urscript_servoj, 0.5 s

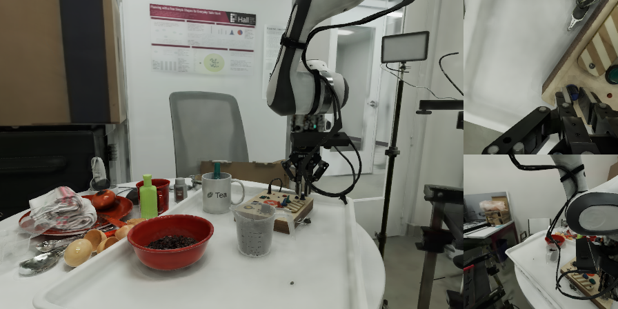R joints -9 47 -20 -117 40 159 4, 467 -304 59, 1 0 -100, 91 42 1, 12. Camera 341 487 307, 39 -90 -18, -92 -40 1
servoj([-0.1571, 0.8151, -0.3474, -2.0475, 0.7007, 2.7715, 0.0769])
rq_move(218)

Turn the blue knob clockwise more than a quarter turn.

servoj([-0.0608, 0.8648, -0.4430, -2.0043, 0.8068, 2.6982, 0.5619])
rq_move(255)
